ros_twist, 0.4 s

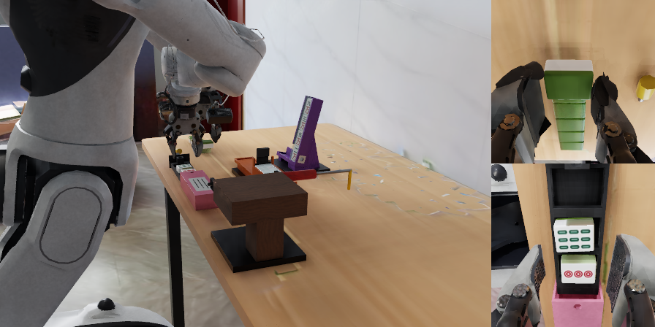R 208 197 58, 1 19 -98, 100 -3 0, 52. L 310 351 49, 0 0 -100, -100 3 0, 34. Camera -75 -1043 442, 33 89 -31, 94 -34 0

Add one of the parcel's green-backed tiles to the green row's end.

right_twist: {linear: {x: -0.006, y: -0.003, z: -0.036}, angular: {x: 0.00, y: 0.00, z: 0.00}}
right_gripper: {position: 0.052}
left_twist: {linear: {x: 0.001, y: 0.002, z: -0.029}, angular: {x: 0.00, y: 0.00, z: 0.00}}
left_gripper: {position: 0.000}
